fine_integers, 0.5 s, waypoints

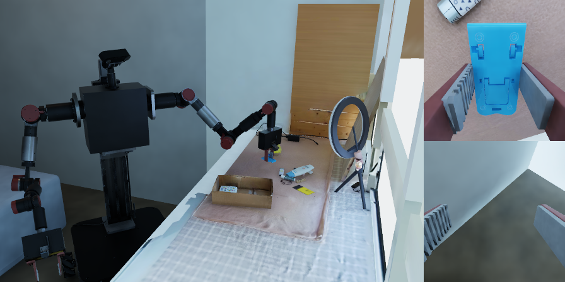R 607 -390 -91, 74 2 -68, 0 -100 -3, 70. L 332 738 72, -1 0 -100, 31 -95 0, 35. Base. Head 28 46. Camera 1875 -319 843, -85 40 -34, 42 91 0
60654,-38979,-9093,-28532,126,-12558,7000,33198,73764,7167,-31033,-4872,121,3512,0,0,0,4883,8010

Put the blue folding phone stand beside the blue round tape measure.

60655,-38971,-9099,-28519,129,-12543,7000,26392,77030,4913,-30012,-9651,-31,0,0,0,-18,4879,8012
